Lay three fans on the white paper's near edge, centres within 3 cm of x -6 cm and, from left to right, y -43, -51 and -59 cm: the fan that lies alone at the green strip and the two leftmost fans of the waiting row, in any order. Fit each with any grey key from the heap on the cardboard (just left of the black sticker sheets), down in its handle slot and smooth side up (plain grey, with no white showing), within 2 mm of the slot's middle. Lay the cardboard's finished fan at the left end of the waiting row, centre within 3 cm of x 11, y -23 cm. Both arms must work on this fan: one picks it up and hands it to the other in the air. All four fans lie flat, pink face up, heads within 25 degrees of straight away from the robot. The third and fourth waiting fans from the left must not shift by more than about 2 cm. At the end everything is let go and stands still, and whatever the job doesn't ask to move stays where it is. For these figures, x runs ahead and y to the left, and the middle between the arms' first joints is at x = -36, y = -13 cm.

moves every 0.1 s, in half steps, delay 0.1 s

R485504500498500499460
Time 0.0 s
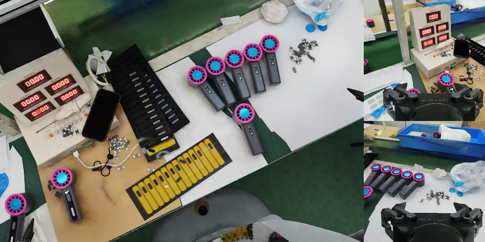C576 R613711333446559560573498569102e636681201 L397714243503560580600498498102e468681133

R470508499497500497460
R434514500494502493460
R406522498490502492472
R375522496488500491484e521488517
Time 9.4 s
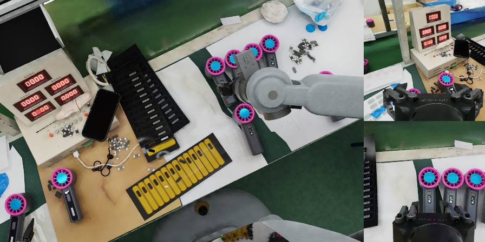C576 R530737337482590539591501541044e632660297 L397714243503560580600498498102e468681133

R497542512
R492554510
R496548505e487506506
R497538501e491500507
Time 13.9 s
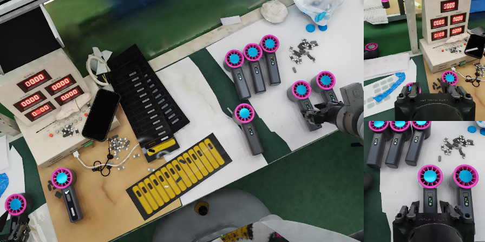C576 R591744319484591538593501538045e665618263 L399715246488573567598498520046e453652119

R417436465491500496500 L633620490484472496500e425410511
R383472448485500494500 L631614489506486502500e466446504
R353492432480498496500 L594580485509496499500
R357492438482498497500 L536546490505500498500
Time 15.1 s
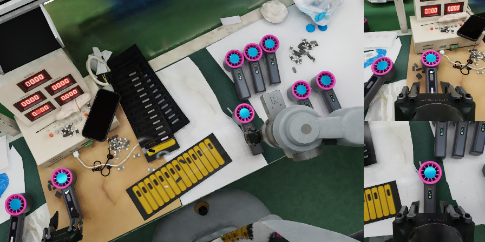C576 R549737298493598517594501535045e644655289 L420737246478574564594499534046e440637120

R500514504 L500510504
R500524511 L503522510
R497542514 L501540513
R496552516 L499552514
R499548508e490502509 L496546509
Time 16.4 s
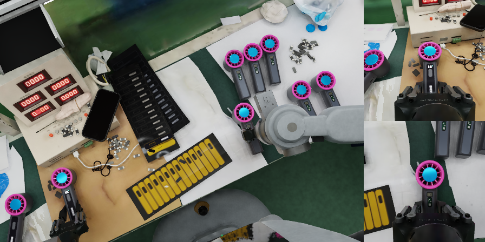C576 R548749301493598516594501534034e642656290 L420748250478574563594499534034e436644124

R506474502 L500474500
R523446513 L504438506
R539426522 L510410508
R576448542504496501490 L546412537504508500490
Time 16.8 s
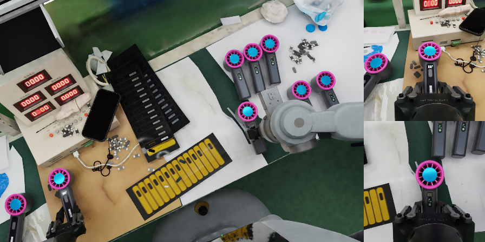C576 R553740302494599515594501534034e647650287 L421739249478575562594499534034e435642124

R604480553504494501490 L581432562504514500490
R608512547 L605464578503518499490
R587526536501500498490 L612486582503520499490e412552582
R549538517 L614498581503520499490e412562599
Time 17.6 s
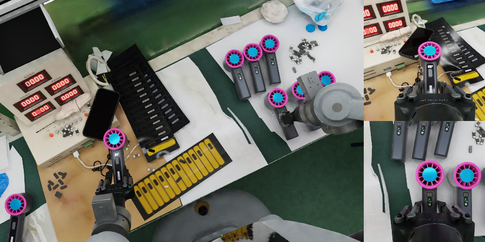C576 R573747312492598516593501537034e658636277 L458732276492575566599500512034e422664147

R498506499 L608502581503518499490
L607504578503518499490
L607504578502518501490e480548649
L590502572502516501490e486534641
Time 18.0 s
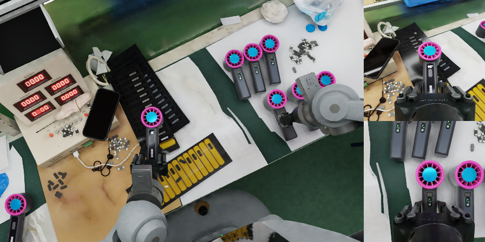C576 R573748312492598516593501537034e658637277 L482734293502574567600499498034e425684172

L583504562502516501490
L556504543500510500490
L538502528500506500490e498504561
L513500516e490494537
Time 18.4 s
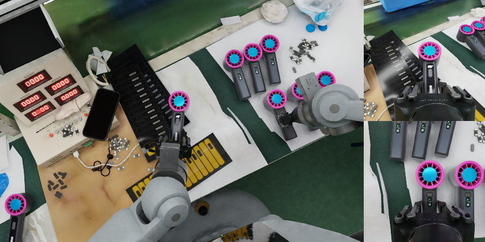C576 R573748312492598516593501537034e658637277 L495734301508574567600498491034e425689190

L503498508
hold
hold
L501496503
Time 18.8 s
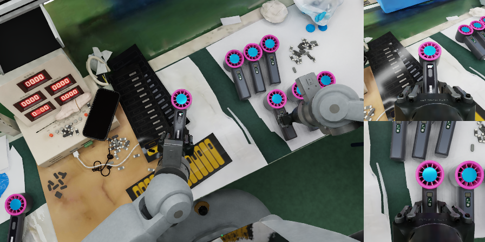C576 R573748312492598516593501537034e658637277 L495734303508574567599499490034e424688193

L501496503
hold
R500500500500498500514
R500500500500498500512
R501500498500500500510
R503498499
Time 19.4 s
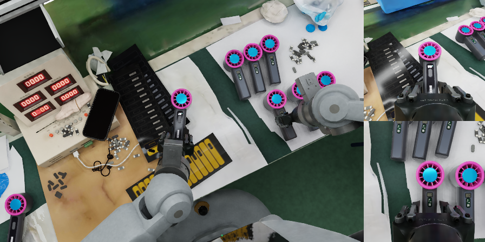C576 R573748312492598516593502538044e658637277 L495734303508574567599499490034e424688194

R503486499
R503474499
R494442504
R485418505
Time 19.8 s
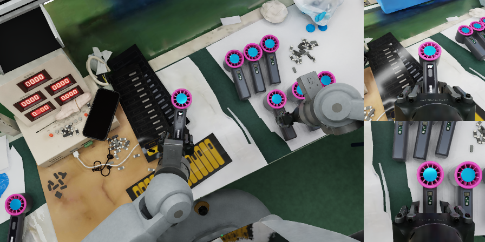C576 R573743311492599515593502537045e658637278 L496734303508574567599499490034e424688194

R441422518
R403440524
R370454524505496504500
R371462529506496502500
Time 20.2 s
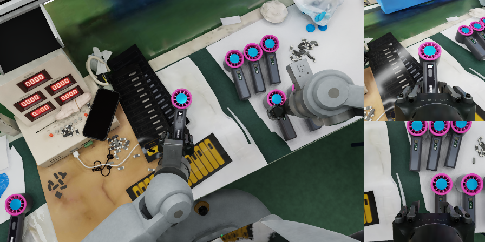C576 R561731313493599516593501537045e652640284 L496734303508574567599499490034e424688194

R372466525503498503531
R371466527503498503531e388524596
R373466528504498501522e383504592
R377466529504498500505
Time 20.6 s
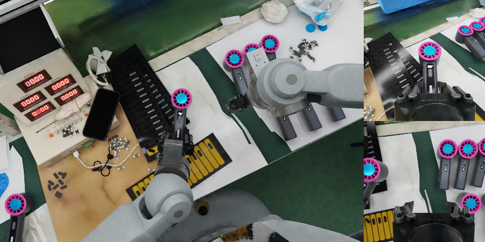C576 R532724318491598518592501539075e629650304 L496734303508574567599499490034e424688194

R375470522
R377472518e374460569
R390482506
R402492494
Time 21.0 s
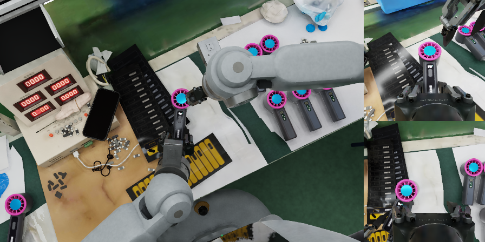C576 R511719321491598518592502539075e608647316 L496734303508574567599499490034e424688194

R435502485e429476522
R461502491
R485502500
R494502500e494488504
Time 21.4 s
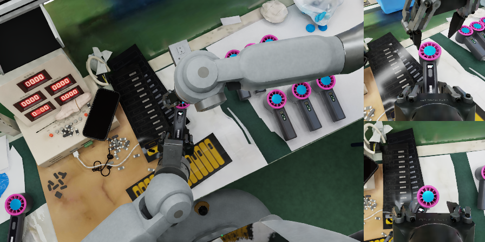C576 R498719318491598518592501539075e595643321 L496734303508574567599499490034e424688194

Re501486503
hold
hold
hold
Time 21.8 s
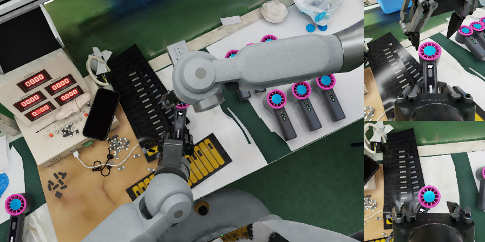C576 R498719318491598518592501539075e594642321 L496734303508574567599499490034e424688194

R499514504
R498528506
R499552508e495490502
R498566510e490492503
R502556516
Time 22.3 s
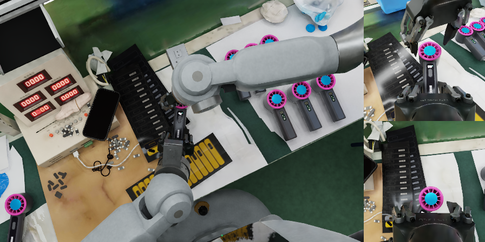C576 R497727320490598518592502539075e593643321 L496734303508574567599499490034e424688194

R500544511
R499524504500498500471
R502508501500498500471e495478507
R502502501500500500479e494470509
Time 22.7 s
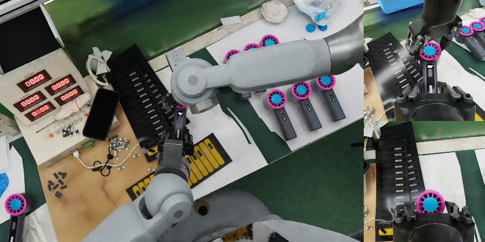C576 R497733321491598518592501540059e592643321 L495734303507574567600499490034e424688194

R502500501500500500488
R500500500502500501488
R500500500502500501488
hold
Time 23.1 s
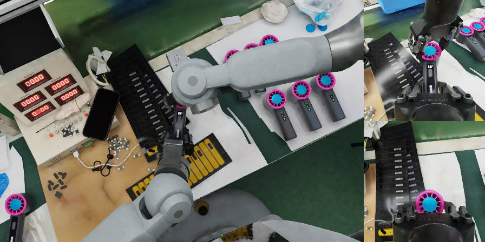C576 R497733322490598519592501539059e591640322 L495734303507574567600499490034e424688194

hold
hold
L501502498500500500529
L501500498500500500529
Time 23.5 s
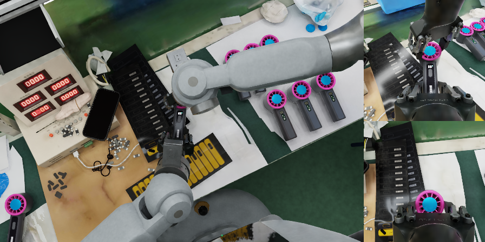C576 R497733321490598519592501539059e591640322 L496734303508574567599499490038e423688194

L499500497499500502523e475480525
Re494484504 L497502497499500502507e469472531
Re494480504 L491488494
R499496502 L493480484
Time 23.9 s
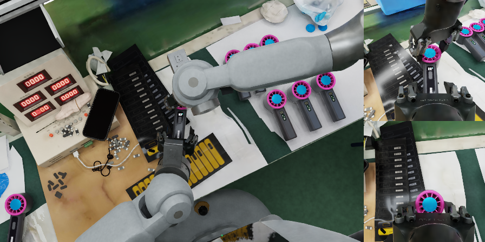C576 R497733321490598519592501539059e591639322 L496733303507574567599499490061e420685197

R498498510 L480456469e451450504
R502500522 L466438455498502499500e431424496
R511506554500488500490 L433448446500508500500
R520510576500478500490 L406470438502512501500
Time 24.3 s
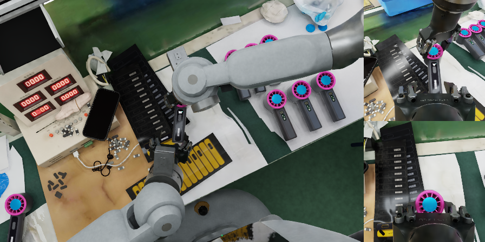C576 R497733324490598518591502542059e592637322 L490725296509574567599499488061e411674193

R536520589501466498490 L385490431499512502500
R540528580501454498490 L387494432498512499500
R542534568501458498490 L382498434500510500500
R538534558501464498490 L380498434499508502500
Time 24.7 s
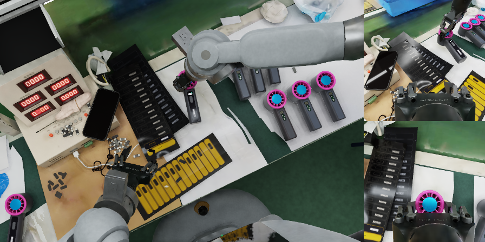C576 R502737339485598515574501567059e598634322 L470722283517573566597498476061e398637174

R525538535498478499490e481440510 L375502434497508501500
R520536527501490496490e473458509 L372502437499508502500
R508532512 L366502437499506502500
R505528504 L367500435499506502500
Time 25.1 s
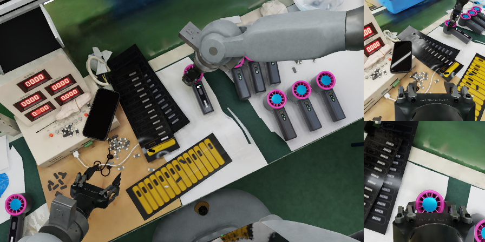C576 R506745344483598513563501577059e596628323 L449721270525574563594498466061e401603164

R501514503e477474504 L375498445501504503500e528416505
R502506501e472458506 L386498451501502503500e522438511
R502496507 L416496467
R506498507 L434494481501496503500
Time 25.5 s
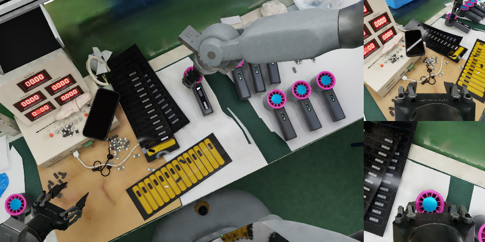C576 R506748344483598513563501577058e592624323 L428722258529574560591498459061e406587164

R502498505e484474502 L466492493
R500498504e484474502 L474492501504494501500
R502496507 L485492505504494501500
L484494502504494501500
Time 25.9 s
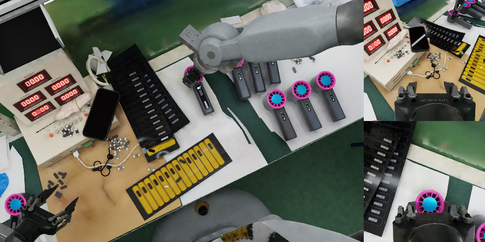C576 R506747345483598513563501577058e591622324 L425722257529575559591498458061e406586164

L486492503504494500500
L488492504504494500500
L487492506
L492496503
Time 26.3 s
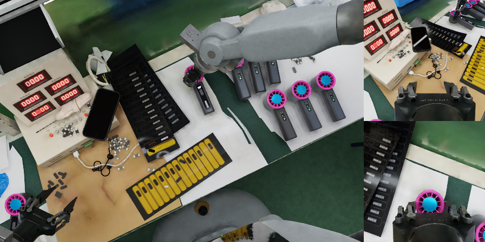C576 R507747345483598513564501577058e591621324 L424721257528574561591498459061e407586164

L496498500
hold
hold
hold
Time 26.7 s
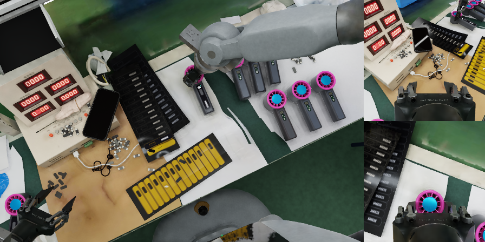C576 R507747345483598513564501577058e591621324 L424721257528574562592499460061e407586164

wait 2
R500500500500500500516
R500500500500500500516
R500500500500500500513e478472500
R501498498e472462500
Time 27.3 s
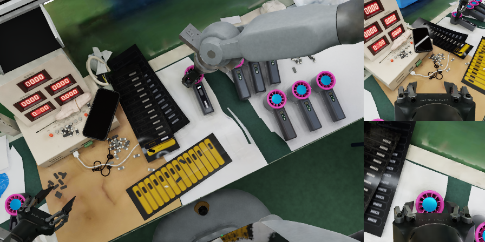C576 R506747345483598513564501577071e590620324 L423721257528574562592499460061e407586164

R506484500
R508474495
R503446482499494502500
R498422473500490506500e515424489
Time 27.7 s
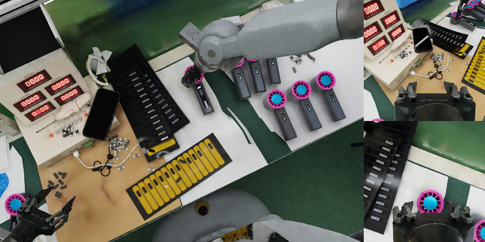C576 R507743344483598513563501578073e588614324 L423721257528574562592499460061e407586164

R457444451502470516500e501440492
R430480436504452523500
R419506415499446523500
R418508419501446524500
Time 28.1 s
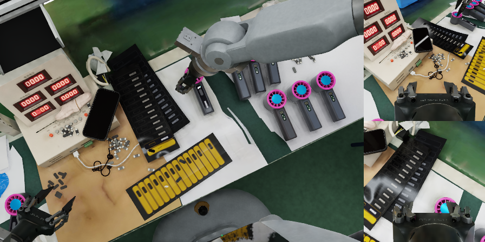C576 R496734335468594509541505591073e589607322 L423721257528574562592499460061e407586164

R415508420501446524460
R417510420499446523460
R418510425501446524460
R419510428503446525472
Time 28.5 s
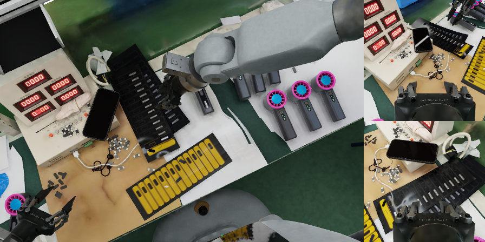C576 R478734320450586495500506600038e583611323 L423721257528574562592499460061e407586164

R417516427502448522484
R414520428503448520493e451572500
R423542444501466513500e456590498
R429558457496486509500
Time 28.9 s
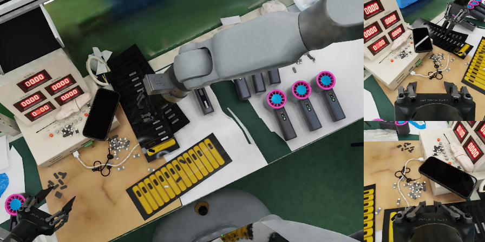C576 R461737307442578477464500593017e573620324 L423721257528574562592499460061e407586164

R454552469499492504500
R473536481
R491518494e501534496
R500508496e511526500
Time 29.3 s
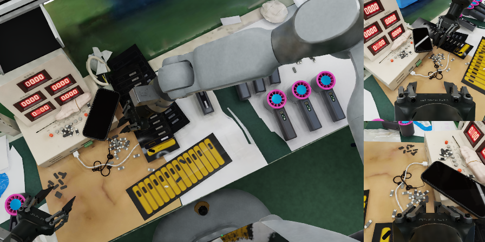C576 R452745302441577474459499591017e565631322 L423721257528574562592499460061e407586164

R503502497
R503502497
R506504496
R506504496
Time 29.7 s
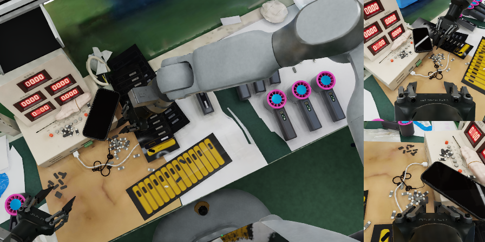C576 R451746302441576474459499591017e567634322 L423721257528574562592499460061e407586164

R503502497
hold
hold
hold
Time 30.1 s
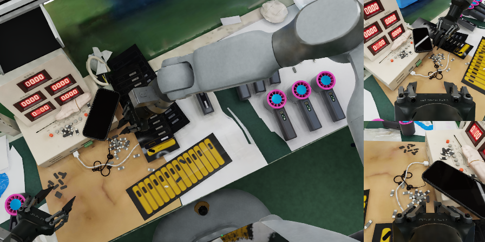C576 R452746301441577474459500591017e566634322 L423721257528574562592499460061e407586164

R497510497
R495520496
R493528491
R488528491e501544492
R488522493e506546491
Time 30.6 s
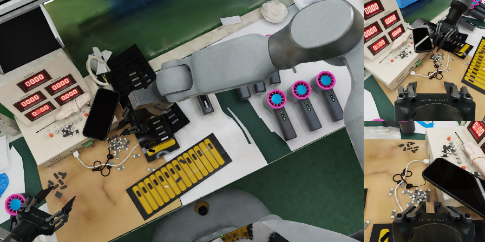C576 R450751301442577474458499591017e565637321 L423721257528574562592499460061e407586164

R488514493
R494506500
R496502499
hold
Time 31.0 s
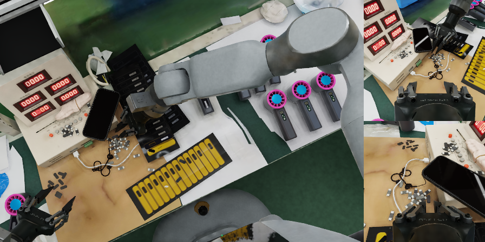C576 R449752300441576474459500591017e566642320 L423721257528574562592499460061e407586164

hold
R499502497
R497504497
R499504497
Re505510498
Re505510498
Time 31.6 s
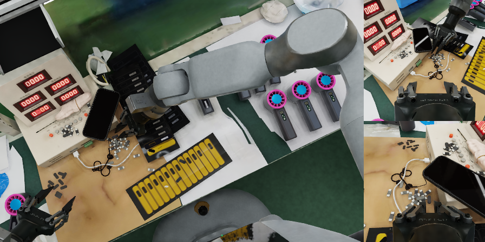C576 R449753299441577474458499591017e565642320 L423721257528574562592499460061e407586164

hold
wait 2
R499502502
hold
hold
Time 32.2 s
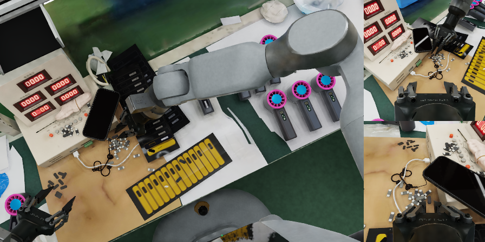C576 R449753300441576474459500591017e566643320 L423721257528574562592499460061e407586164

Re503512497
Re503510497
hold
R500502500498500499491
